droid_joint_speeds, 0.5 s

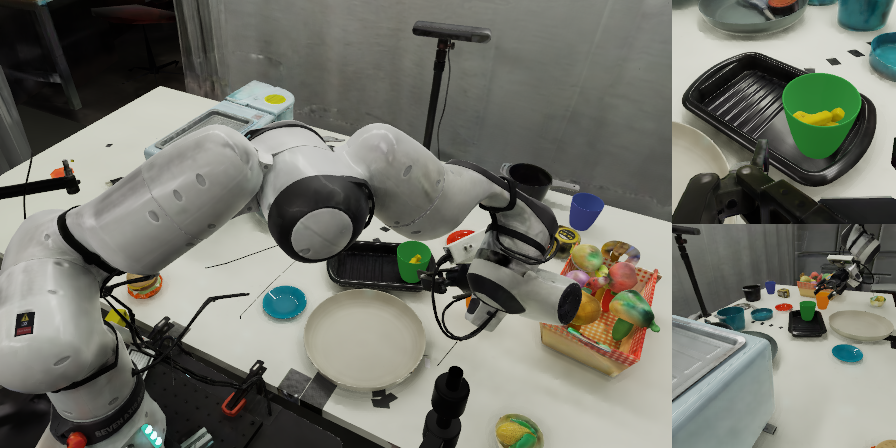R joints -43 59 -3 -78 62 100 42, 598 -302 102, 43 76 -49, 87 -50 -1, 87. Camera -200 -504 891, 67 37 -64, 49 -87 0

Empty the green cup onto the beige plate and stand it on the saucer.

[0.10, 0.05, 0.04, -0.03, 0.07, 0.13, -0.02, 0.00]
